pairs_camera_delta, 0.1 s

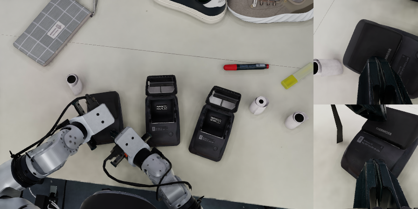R -113 77 899, -71 -48 52, 66 -70 26, 0. L -148 24 882, 31 -36 88, 51 84 17, 0. Camera 915, 0 -33 -95

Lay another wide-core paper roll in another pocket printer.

R: position x=+26 y=-10 z=-24 rotation rx=+1.1 ry=+0.3 rz=+2.5 | L: position x=-16 y=-27 z=-23 rotation rx=+3.6 ry=+6.0 rz=-3.7
